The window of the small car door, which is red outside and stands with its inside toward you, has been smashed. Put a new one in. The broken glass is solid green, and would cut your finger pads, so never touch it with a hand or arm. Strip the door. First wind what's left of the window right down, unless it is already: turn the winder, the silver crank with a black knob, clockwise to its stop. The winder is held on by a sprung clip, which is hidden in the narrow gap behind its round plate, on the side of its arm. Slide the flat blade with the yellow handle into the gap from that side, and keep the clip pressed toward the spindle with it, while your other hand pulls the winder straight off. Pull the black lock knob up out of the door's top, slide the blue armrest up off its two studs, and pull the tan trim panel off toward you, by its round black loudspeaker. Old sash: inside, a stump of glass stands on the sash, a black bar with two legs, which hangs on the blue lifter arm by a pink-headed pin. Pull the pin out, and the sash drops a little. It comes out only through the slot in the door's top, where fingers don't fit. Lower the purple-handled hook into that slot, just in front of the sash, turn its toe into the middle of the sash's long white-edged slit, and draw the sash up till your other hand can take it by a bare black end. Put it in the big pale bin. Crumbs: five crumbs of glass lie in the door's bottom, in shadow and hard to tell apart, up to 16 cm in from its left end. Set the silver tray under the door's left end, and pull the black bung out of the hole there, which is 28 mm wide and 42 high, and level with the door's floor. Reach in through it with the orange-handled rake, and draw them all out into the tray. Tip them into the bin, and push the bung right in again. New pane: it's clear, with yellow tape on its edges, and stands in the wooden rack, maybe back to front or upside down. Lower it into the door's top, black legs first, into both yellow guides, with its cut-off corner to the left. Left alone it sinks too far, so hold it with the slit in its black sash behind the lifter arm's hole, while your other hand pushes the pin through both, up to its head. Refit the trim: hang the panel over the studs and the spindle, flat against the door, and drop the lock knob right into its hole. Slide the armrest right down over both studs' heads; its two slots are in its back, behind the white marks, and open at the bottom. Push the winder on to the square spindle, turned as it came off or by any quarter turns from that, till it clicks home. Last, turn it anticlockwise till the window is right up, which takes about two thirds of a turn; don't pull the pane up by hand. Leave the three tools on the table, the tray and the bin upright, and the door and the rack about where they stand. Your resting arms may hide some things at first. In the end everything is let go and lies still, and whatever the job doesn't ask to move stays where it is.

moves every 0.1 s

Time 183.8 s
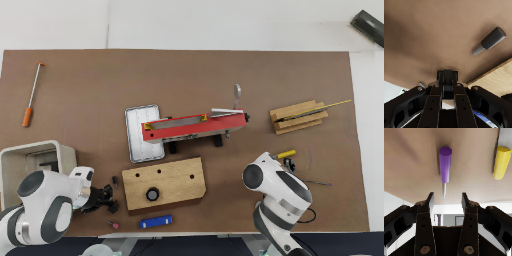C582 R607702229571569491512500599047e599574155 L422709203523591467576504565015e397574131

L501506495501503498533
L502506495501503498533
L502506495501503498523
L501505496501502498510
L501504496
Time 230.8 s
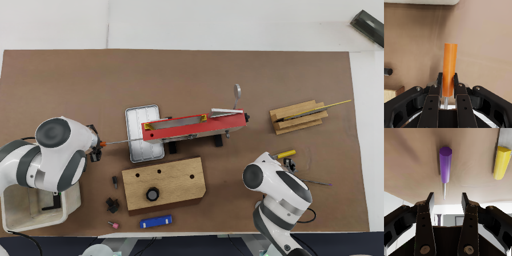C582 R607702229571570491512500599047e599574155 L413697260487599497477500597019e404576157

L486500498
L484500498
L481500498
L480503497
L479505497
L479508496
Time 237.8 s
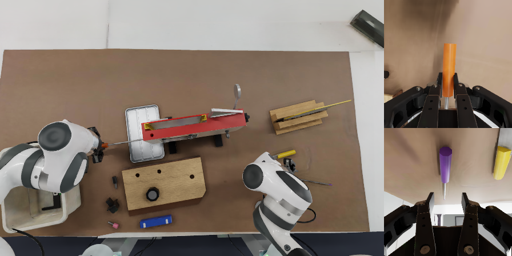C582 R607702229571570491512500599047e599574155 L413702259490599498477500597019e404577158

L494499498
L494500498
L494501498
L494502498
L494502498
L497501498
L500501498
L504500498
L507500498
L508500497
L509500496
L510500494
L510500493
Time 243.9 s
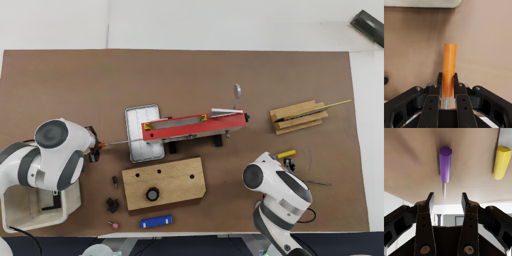C582 R607702229571570491512500599047e599574155 L409702259489599497478501598019e404577159

L489498503
L490498503
L491498503
L491498503
L492498503
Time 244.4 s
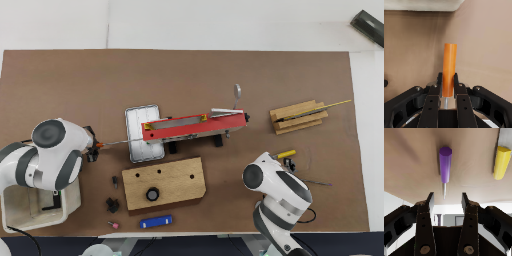C582 R607702229571570491512500599047e599574155 L407702259489599497478501597019e403577159

L496498503
L500498502
L502498502
L503498502
L503498502
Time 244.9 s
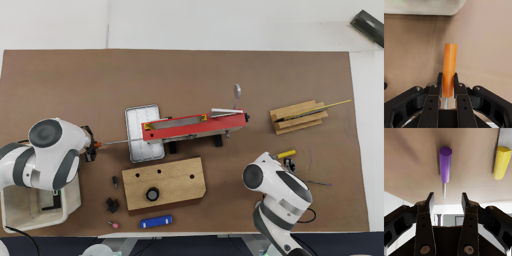C582 R607702229571570491512500599047e599574155 L406702260489599497477501597019e403577159

L503498502
L503498501
L503498501
L503498500
L503498500
L502499500
L502499499
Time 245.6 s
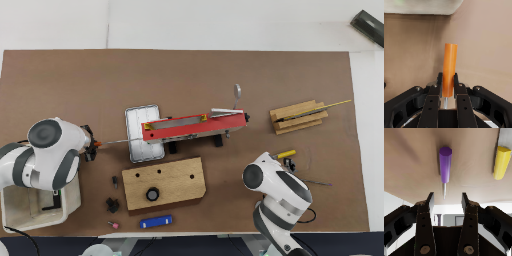C582 R607702229571570491512500599047e599574155 L406702260489599498478500597019e403577159

L502500499
L503500499
L502500499
L495499497
L488498495
L483495504
L480493512
L481491526
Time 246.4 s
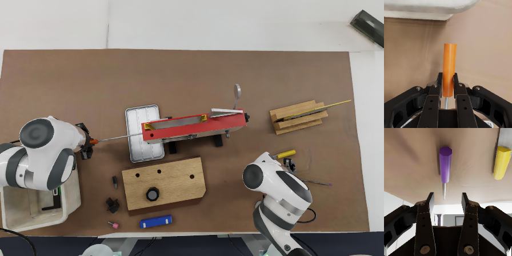C582 R607702229571569491512500599047e599574155 L403700262489599500476497597019e402577158

L483491535497502501490
L487495543495503501490
L488501548494503501490
L495518557493497500490
L500532564493491499490
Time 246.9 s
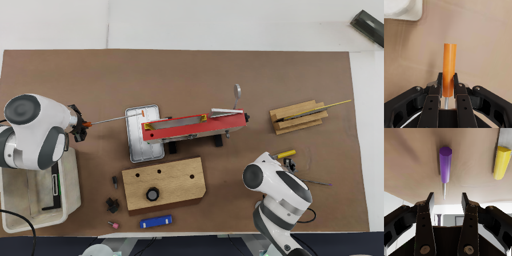C582 R607702229571569491512500599047e599574155 L400693281489599504471493595019e402580168

L505542567493486499490
L508547568494483499490
L508544555494486500490
L507538542494489500490
L504533525494494500490
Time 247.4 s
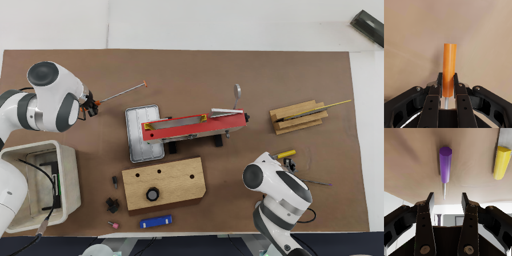C582 R607702229571569491512500599047e599574155 L402703302491600503455493589019e402592189

L500529513494496500490
L498528503494498501490
L497528497494500501490
L497526495494501501490
L497523495495501501490
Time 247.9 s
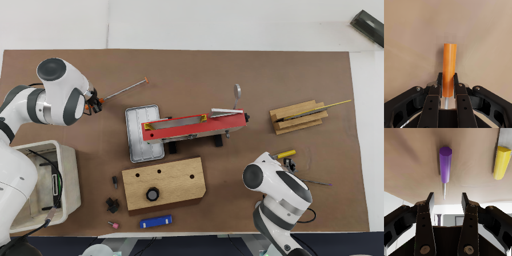C582 R607702229571569491512500599047e599574155 L403711306491600501451495587019e403598195

L497521496495501501490
L497521497496501501490
L497519497496501501490
L497517497496501501490
L497515497496501501529
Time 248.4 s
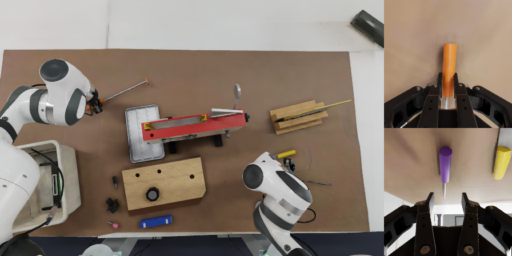C582 R607702229571569491512500599047e599574155 L403713306491600500451496587019e403599196

L497514497496501501529
L497513497496501501529
L497514497496501501520
L498513496496501501507
L499510497497501501500
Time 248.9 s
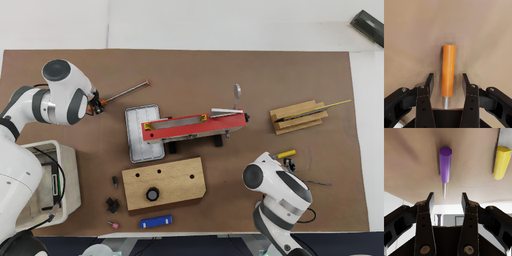C582 R607702229571569491512500599047e599574155 L402715306491600499451496587048e403600197

L500505497
hold
L499497498
L499498498
L499498499
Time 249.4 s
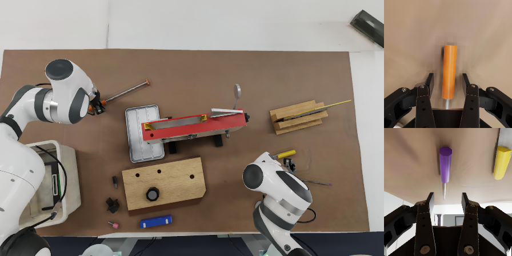C582 R607702229571569491512500599047e599574155 L402716305490599497451498587048e404601198

L499498499
L499498499
L499498499
L499498499
L500498499
L500498499
L500498498
L500499498
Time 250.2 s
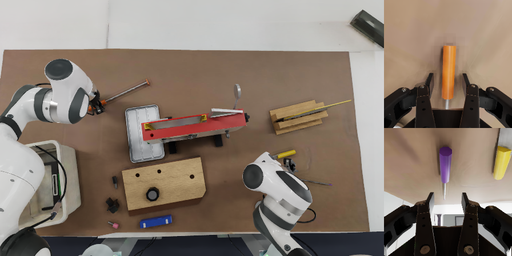C582 R607702229571569491512500599047e599574155 L402716305490599497452497587048e403601198

hold
L500500498
L500500498
L500501498
L500501498
hold
L499487498
L499472499
L505461493502512499478
L510456487505525498478
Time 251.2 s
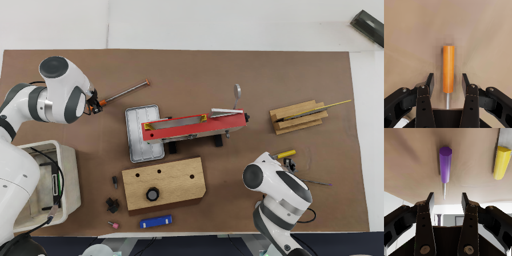C582 R607702229571569491512500599047e599574155 L403709305490599499457497590039e403598195

L519468477508539498479
L525482469511549497495
L527494464513554499500
L527500460514556500500
L527500460515557502500
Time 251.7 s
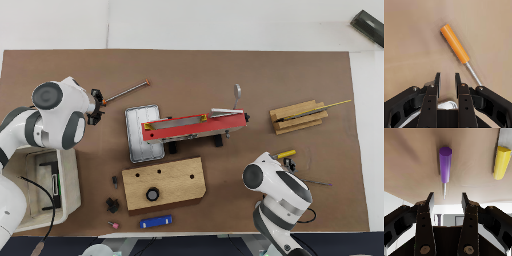C582 R607702229571569491512500599047e599574155 L412703296497599516520485597026e402586180

L527498461516557504500
L527495463517556506500
L528494464518555507500
L527493465519554508500
L525494469519548508500
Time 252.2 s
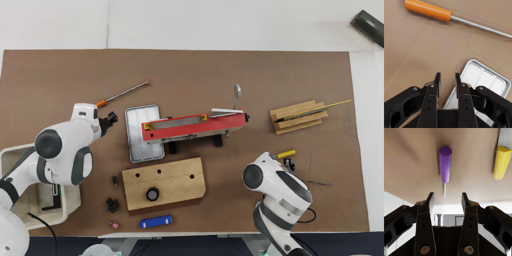C582 R607702229571569491512500599047e599574155 L424703283510594533579472554026e403580167

L516494477515536508500
L513494482514529507500
L512493487512526506500
L509493494509518504500
L505494498506510503500
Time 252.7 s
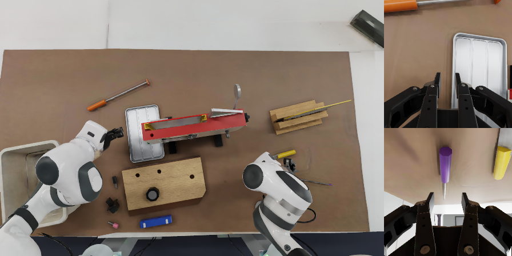C582 R607702229571569491512500599047e599574155 L429703275517590540595474518026e405577161

L501494503504503502500
L500494505504501501500
L500495506503500501500
L501495505503500500500
L502496504
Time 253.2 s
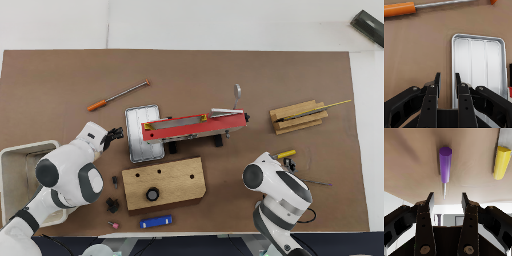C582 R607702229571569491512500599047e599574155 L429702276517589542595474516026e406577160

L501497503
L501498502
hold
hold
hold
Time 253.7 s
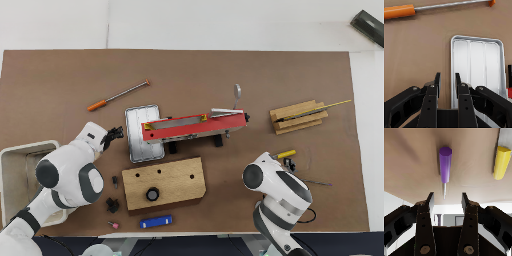C582 R607702229571569491512500599047e599574155 L429701276517589543595474515026e406577160

L507505497
L514509492
L518515489
L520519487
L517522490
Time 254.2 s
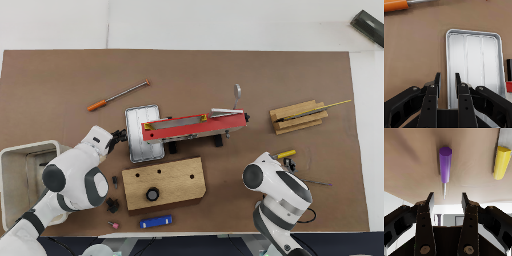C582 R607702229571569491512500599047e599574155 L432703273517589543596475513026e406577161

L514523494
L510524498499497499500
L507525500498497499500
L506523502
L504521502
